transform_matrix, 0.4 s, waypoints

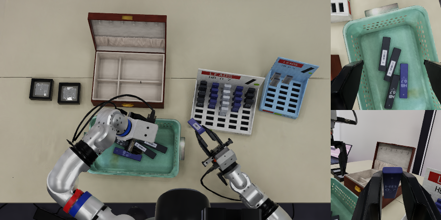R 283 -55 194, 74 63 25, 62 -78 12, 19. L 267 98 151, -9 -49 -87, -97 24 -4, 69. Camera 1 35 1367, 28 1 -96, 3 -100 0
right matrix: -0.270 0.619 0.738 0.283 -0.067 -0.776 0.627 -0.055 0.961 0.120 0.251 0.194; gripper: 0.019
left matrix: -0.231 -0.969 -0.088 0.267 -0.839 0.244 -0.487 0.098 0.493 -0.039 -0.869 0.151; gripper: 0.069

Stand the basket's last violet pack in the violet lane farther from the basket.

right matrix: 0.081 0.237 0.968 0.331 0.008 -0.972 0.237 -0.077 0.997 -0.011 -0.081 0.187; gripper: 0.006
left matrix: -0.089 -0.995 -0.054 0.265 -0.924 0.103 -0.369 0.125 0.372 0.017 -0.928 0.131; gripper: 0.070
